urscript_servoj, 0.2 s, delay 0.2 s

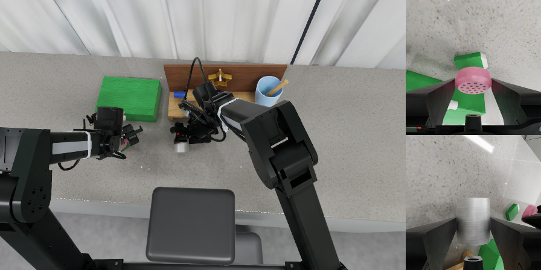R joints 29 141 94 -29 -37 17, 372 67 54, -14 60 -79, -20 76 62, 46. L joints -4 115 49 -2 -14 -28, 370 268 60, 36 21 -91, -47 88 2, 53. Camera 90 -10 814, 37 2 -93, 0 -100 -2
servoj([0.4993, 2.4652, 1.6483, -0.5044, -0.6503, 0.3011]) # right
rq_move(116) # right
servoj([-0.0691, 2.0133, 0.8512, -0.0278, -0.2374, -0.4882]) # left
rq_move(96) # left

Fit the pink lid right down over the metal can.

servoj([0.4117, 2.3617, 1.2624, 0.1239, -0.8935, -0.3431]) # right
rq_move(158) # right
rq_move(138) # left
